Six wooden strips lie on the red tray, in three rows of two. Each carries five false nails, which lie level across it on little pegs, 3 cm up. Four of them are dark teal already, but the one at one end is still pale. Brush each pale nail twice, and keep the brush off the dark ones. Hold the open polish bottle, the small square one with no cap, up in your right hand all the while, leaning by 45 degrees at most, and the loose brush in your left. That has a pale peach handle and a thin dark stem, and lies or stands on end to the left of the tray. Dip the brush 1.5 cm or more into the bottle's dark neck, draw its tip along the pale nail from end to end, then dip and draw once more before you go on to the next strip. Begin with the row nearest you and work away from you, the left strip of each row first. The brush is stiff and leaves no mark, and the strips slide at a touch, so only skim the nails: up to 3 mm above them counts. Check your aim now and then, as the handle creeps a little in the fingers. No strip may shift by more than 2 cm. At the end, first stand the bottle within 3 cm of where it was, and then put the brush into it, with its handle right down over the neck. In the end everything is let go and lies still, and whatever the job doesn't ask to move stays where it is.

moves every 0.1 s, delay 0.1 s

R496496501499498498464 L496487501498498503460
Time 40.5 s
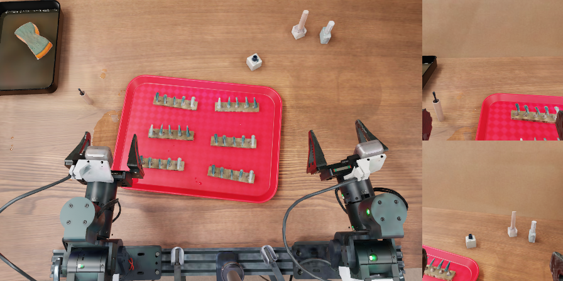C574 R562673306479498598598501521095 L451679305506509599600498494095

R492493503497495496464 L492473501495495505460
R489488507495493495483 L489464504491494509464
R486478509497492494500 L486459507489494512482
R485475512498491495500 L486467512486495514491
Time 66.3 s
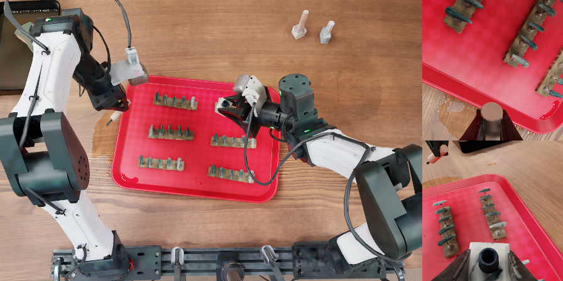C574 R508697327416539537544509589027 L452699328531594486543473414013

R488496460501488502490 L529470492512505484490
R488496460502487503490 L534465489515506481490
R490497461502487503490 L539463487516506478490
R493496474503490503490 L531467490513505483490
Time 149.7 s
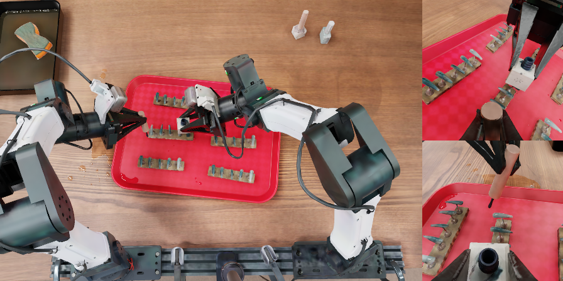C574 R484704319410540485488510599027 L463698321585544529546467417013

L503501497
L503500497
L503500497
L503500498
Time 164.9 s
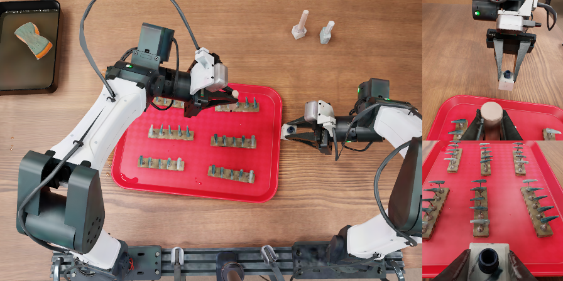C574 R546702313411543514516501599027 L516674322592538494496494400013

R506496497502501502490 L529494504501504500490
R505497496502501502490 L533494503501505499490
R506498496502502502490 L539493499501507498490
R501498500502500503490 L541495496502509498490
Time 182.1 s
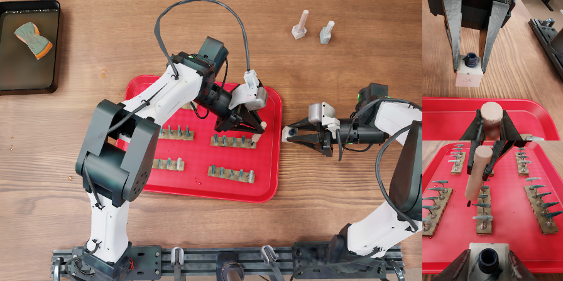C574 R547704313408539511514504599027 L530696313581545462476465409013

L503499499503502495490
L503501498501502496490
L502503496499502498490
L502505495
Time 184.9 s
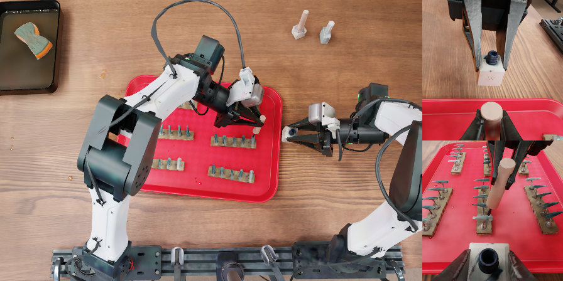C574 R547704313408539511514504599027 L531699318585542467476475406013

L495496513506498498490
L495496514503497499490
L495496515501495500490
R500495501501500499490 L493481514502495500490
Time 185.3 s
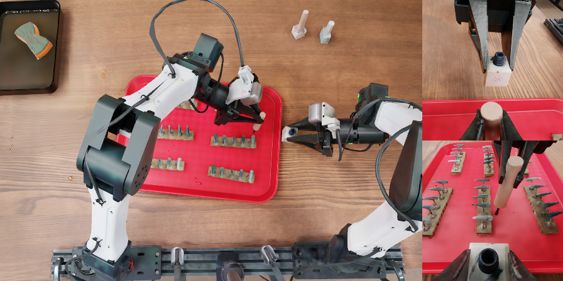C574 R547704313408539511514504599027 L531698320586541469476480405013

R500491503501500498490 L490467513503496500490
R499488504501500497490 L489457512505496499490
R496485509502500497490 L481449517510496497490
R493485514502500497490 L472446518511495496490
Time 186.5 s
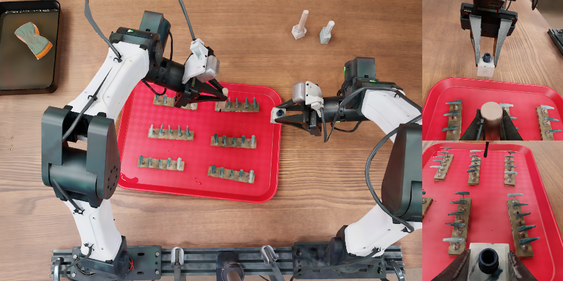C574 R538700324410543510511499599027 L508681327589541482488483402013

R474499522494502500490 L480470523512493496490
R471500523494503500490 L490475523511493496490
R471500521494502500490 L495477522509494497490
R470500518493503501490 L501481515504494498490
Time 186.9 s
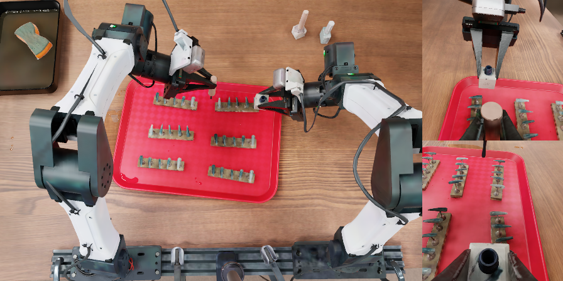C574 R530699332410543510509496599027 L504679333591539489492491401013

R470501519494503501490 L508485511502495498490
R471501516493503501490 L510488509501495499490
R473502514493503501490 L510491505499495500490
R479502511494503502490 L510490504499495500490
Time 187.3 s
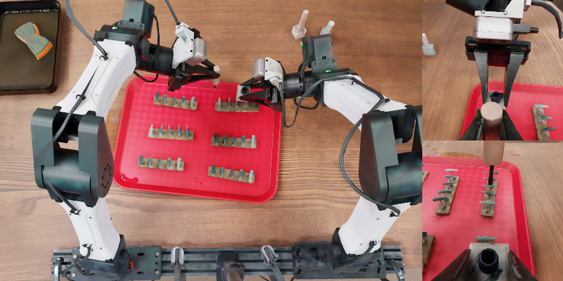C574 R519699337410542509509497600027 L505678339593537496497497400013

R481502510495502502490 L508489504499495500490
R485503508495502501490 L506488502499495501490
R486502507496502501490 L506488502499495501490
R490503501497500501490 L505492500501498500490
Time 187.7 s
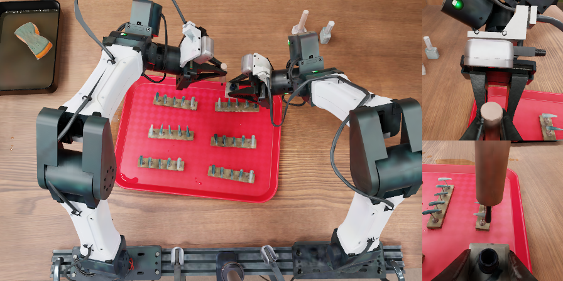C574 R513700340409540509509500600027 L510679341594535498499497400013

R493504497496498501490 L503496499501500499490
R495504495497496501490 L502498498502501499490
R495505496497497501490 L502500498
R494503498499497502490 L502502498500501499490
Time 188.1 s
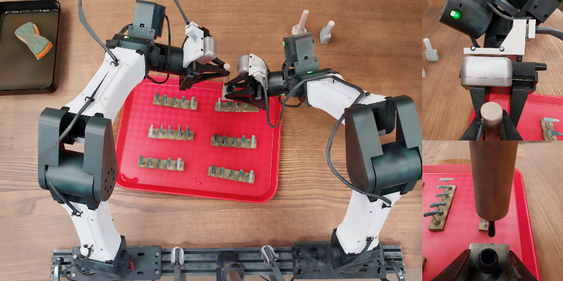C574 R511702339409541506509504600027 L511680341594534498499497400013

R494501499500497502490 L502502498
R494502499500497502490 L502503499499501500490
R494502500500498501490 L502506498498501501490
R495500500 L501506499
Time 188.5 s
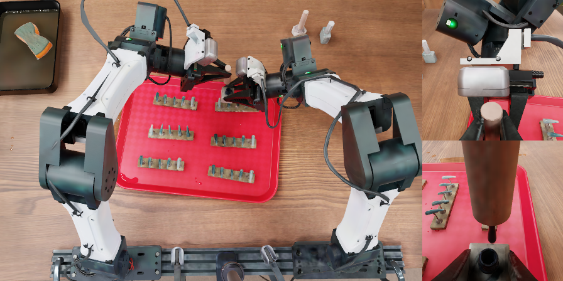C574 R510704338409541504507506600027 L512680340594533497498497400013

R496499501 L500503499
R497498502
R497498502
R497498501
R497498501
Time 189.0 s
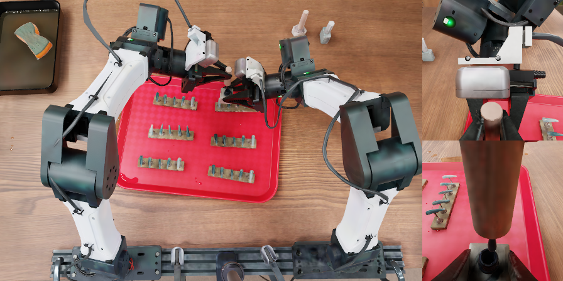C574 R510704338409541504507506600027 L512682340594533496497496400013

R498498501
R498498501
hold
L500499502
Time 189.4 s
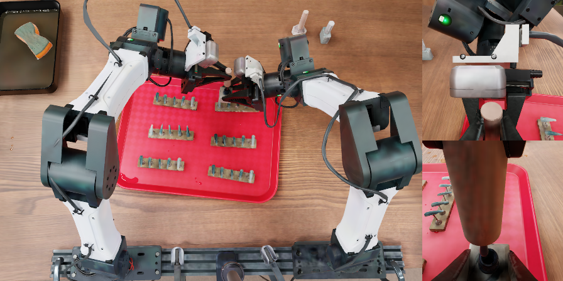C574 R509704339408540503506506600027 L512682339594534496497495400013

L500499502
L500499502
L500499502
L500499502
L500499502
L500498502
L500499502
hold
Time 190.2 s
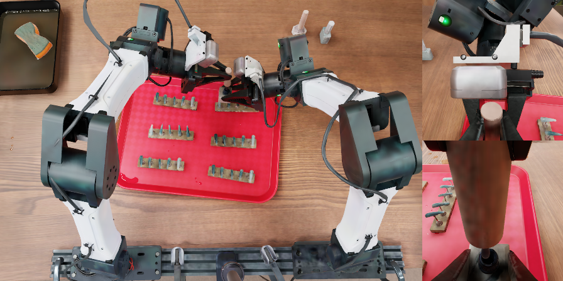C574 R509704339408540503506506600027 L512681339594534496497495400013

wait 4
L500503500
L500506500498500500490
L500508500
L500509500498500500490
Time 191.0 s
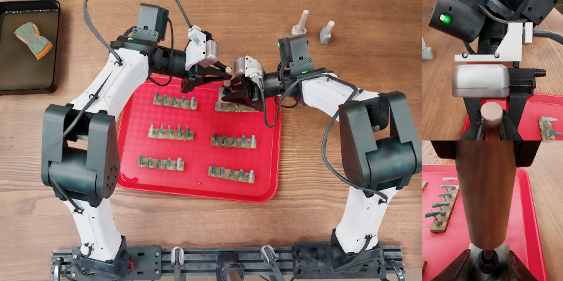C574 R509704339408540503506506600027 L512682340594534496497495400013

L500508500498500500490
L500508500498500500490
L500508500498500500490
L500509500497500500490
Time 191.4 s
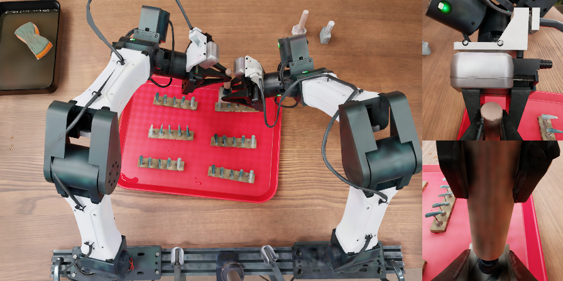C574 R509704339408540503506506600027 L512685340594534495497492400013

L500509500
L500507500
L500504500
hold
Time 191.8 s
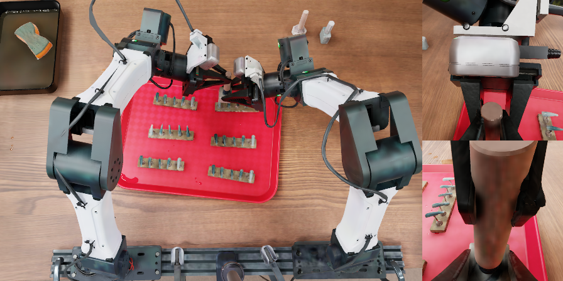C574 R509704339408540503506506600027 L512688340594535494497490401013

hold
hold
L500489499503500499490
L499478498505500499490
L499468496508500498490
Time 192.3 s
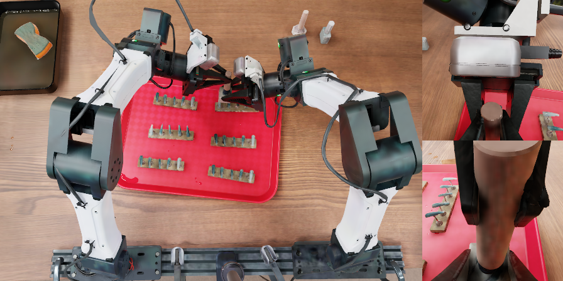C574 R509704339408540503506506600027 L512687340594535494497490400013

L499459495510500498490
L499458495510500498490
L499465495509500498490
L486479502502496501490
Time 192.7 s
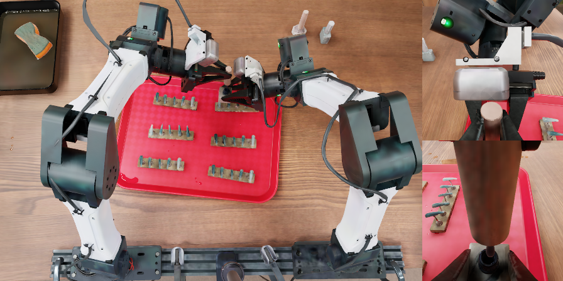C574 R509704339408540503506506600027 L512680340594534497497497400013

L472488508497493504490
L469491511496492505490
L462498513496491505490
L461508507492491506490
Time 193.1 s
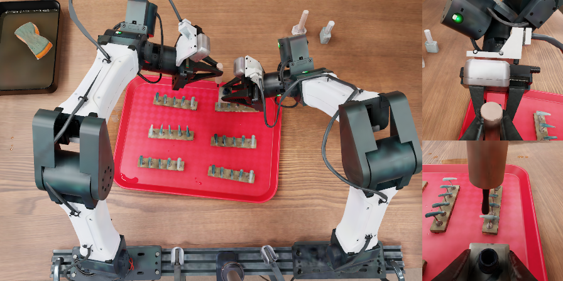C574 R509704339408540503506506600027 L506679341593537499503490401013

L467512504492492505490
L471520502491493505490
L474528496488494504490
L478527494488495503490
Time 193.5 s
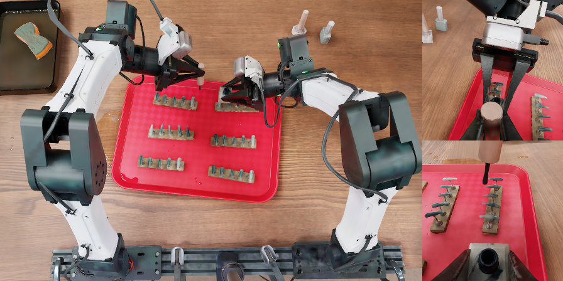C574 R509704339408540503506506600027 L496682342591542502511480403013

L480528493488495503490
L482526494488495503490
L484525496490495502490
L485525498492495502490
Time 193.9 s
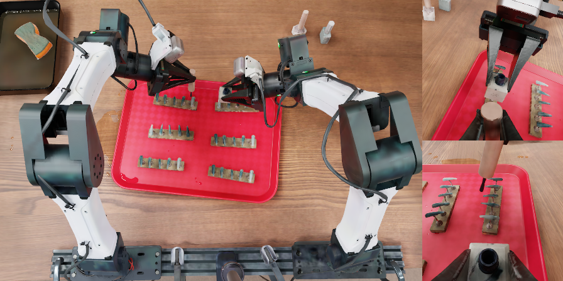C574 R509704339408540503506506600027 L491689342590544502516472405013

L487522496492496502490
L489520497493496502490
L496514496496499499490
L502510494499501497490
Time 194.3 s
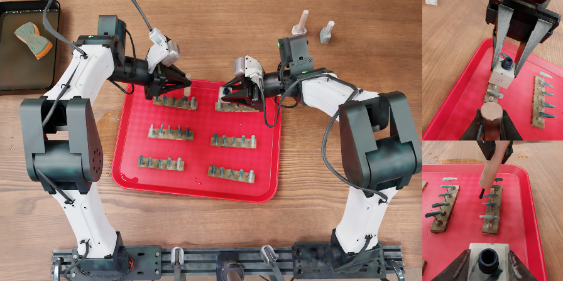C574 R509704339408540503506506600027 L489694342589546502519468407013

L506507493500503496490
L506504493500503496490
L505505492499502496490
L505506492498502497490
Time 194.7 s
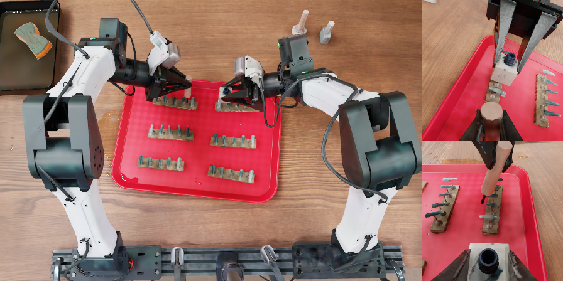C574 R509704339408540503506506600027 L489696342589545502518469407013

L506508491496502497490
L505510490496502497490
L504507491496501497490
L503504491497501497490
